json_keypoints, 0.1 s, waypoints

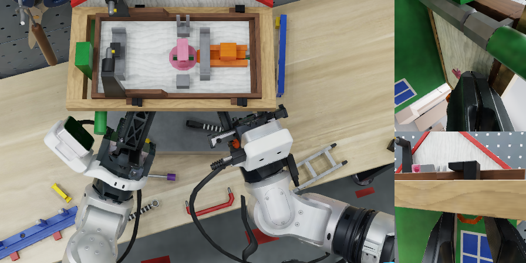R 329 -30 229, 92 10 37, 11 -99 1, 24. L 321 63 235, 65 -54 53, -57 11 81, 0. Camera 116 59 791, 26 -6 -96, -24 -97 0
{"right": {"points": [218.3, -42.8, 184.0, 326.6, -8.3, 228.4, 331.4, -52.2, 228.9]}, "left": {"points": [242.2, 127.0, 170.6, 314.9, 63.7, 242.8, 326.4, 61.6, 226.5]}}

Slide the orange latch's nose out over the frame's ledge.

{"right": {"points": [216.5, -47.1, 185.0, 326.0, -24.2, 229.6, 328.3, -44.1, 229.8]}, "left": {"points": [241.4, 127.0, 171.7, 315.0, 63.6, 242.9, 326.3, 61.5, 226.5]}}
